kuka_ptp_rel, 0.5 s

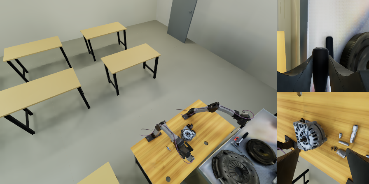R joints 5 98 101 -67 -36 13, 346 -173 252, 30 62 -73, 12 -78 -61, 86. L joints 33 131 125 -37 -23 -65, 493 671 179, 36 69 -62, 83 7 56, 26. Camera 456 -805 1641, -56 33 -76, 50 86 0

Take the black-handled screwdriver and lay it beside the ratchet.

R: PTP_REL {A1 -0.03, A2 -0.01, A3 -0.03, A4 0.06, A5 0.00, A6 -0.03}
R: GRIP(87.0)
L: PTP_REL {A1 0.19, A2 5.61, A3 4.68, A4 0.53, A5 -0.53, A6 -0.02}
L: GRIP(0.0)
